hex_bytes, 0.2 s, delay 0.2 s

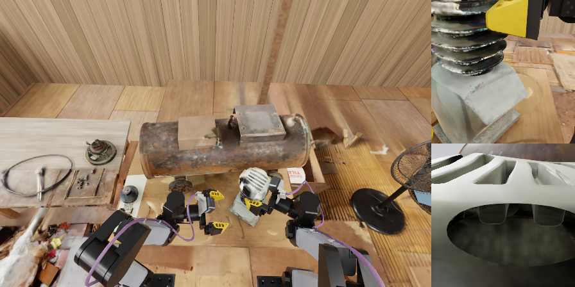R 152 676 341, -87 0 49, 49 2 87, 89. L 44 727 281, 99 9 12, 12 -2 -99, 93. Camera 862, 2 77 63, 100 -2 0

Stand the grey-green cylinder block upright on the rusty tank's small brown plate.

8008008008008008007D17FA7F18447FE8007F4000
